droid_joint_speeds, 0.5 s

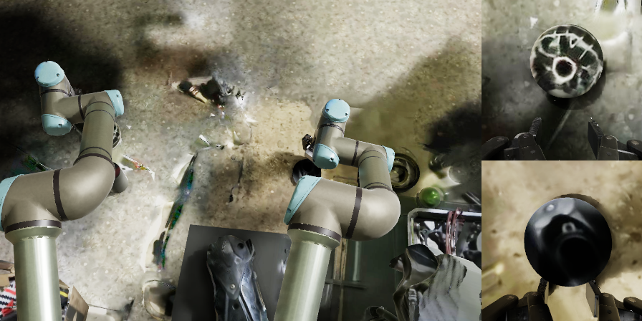R joints 83 -4 50 -130 -88 24, 772 -166 12, -11 6 -99, 50 86 0, 45. L joints 109 -4 37 -127 -89 -63, 772 636 96, 4 4 -100, -99 13 -3, 56. Camera 60 -14 1724, 37 5 -93, 14 -99 0

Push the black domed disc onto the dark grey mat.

[-0.06, 0.05, -0.11, 0.06, 0.01, 0.12, 0.49, 0.00, 0.00, 0.00, 0.00, 0.00, 0.00, 0.36]
